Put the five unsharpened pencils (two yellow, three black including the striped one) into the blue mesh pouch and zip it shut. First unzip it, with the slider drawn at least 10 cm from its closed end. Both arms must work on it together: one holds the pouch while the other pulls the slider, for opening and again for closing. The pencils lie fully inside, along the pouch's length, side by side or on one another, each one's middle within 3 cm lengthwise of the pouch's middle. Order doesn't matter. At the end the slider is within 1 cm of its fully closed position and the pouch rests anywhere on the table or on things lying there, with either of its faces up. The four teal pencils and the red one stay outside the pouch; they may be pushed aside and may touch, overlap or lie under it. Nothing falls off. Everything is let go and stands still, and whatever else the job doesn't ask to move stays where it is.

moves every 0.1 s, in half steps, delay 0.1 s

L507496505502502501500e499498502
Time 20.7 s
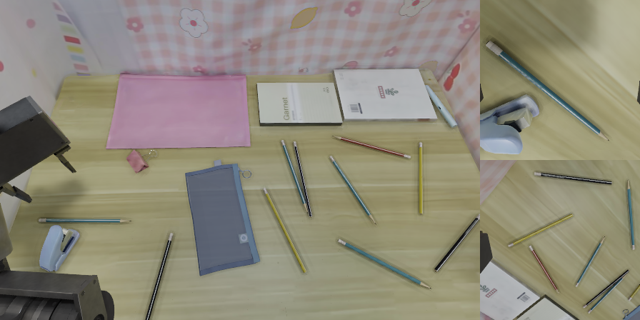C561 R613569296500600498432499427080e587444241 L412625307501600499572500569080e431599252

L526488515503510499500e495496507
L550472531508520497500e490490515
L570456541512528496500e485486522
L589446540512536496500e482482527
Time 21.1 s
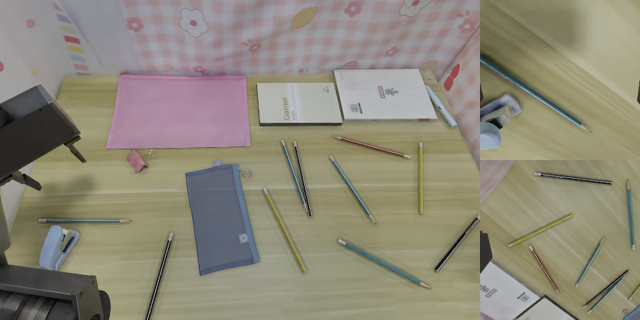C561 R613569296500600498432499427080e587444241 L419620312503600504578495562080e429598254

L605442529512542498500e480476533
L613444513509548499500e478474532
L613452492506550502500e478472534
L607462470500550504500e478472532
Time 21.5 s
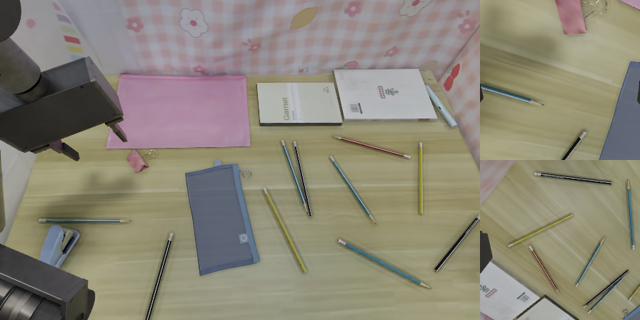C561 R613569296500600498432499427080e587444241 L441608318508599510593489534080e425593261

L595476452497550507500e481472531
L575486442494546510500e484472528
L556496436492540514500e486474524
L538500442492532514500e490478520
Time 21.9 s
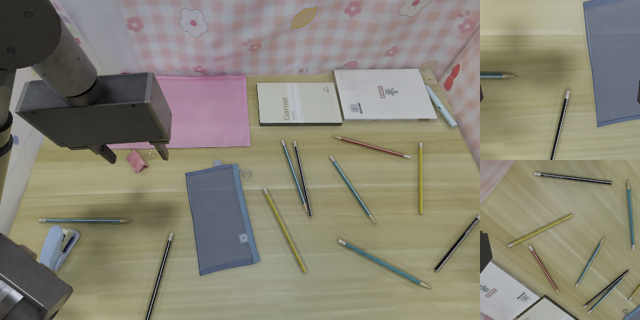C561 R613569296500600498432499427080e587444241 L460603308506600505600494501080e421587267

L523504453494524510500e493486512
L512506470495514507500e495494507
L503504486497506503500e499498502
L500504494
